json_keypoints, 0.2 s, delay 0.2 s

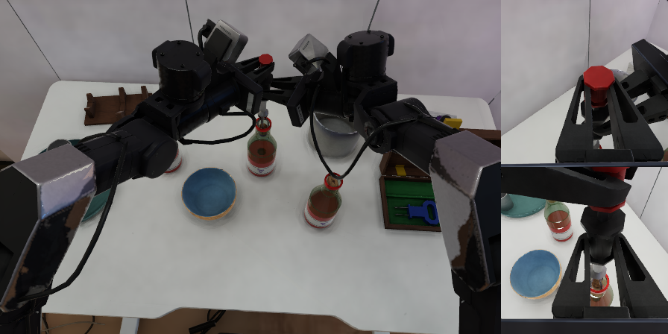R 481 -21 287, 40 85 -33, 91 -42 0, 21. L 483 -11 341, 72 -67 -17, -68 -74 0, 16. Camera 52 -4 790, 48 2 -88, 4 -100 0
{"right": {"points": [433.2, -123.4, 326.2, 462.9, -12.2, 286.7, 499.9, -29.5, 286.8]}, "left": {"points": [396.0, 69.2, 361.9, 470.8, -24.2, 341.3, 495.3, 2.4, 341.1]}}

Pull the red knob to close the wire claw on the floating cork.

{"right": {"points": [433.2, -122.4, 325.3, 471.0, -15.1, 285.7, 489.2, -23.4, 285.8]}, "left": {"points": [396.8, 69.6, 362.9, 460.9, -35.3, 342.9, 506.0, 13.5, 342.5]}}
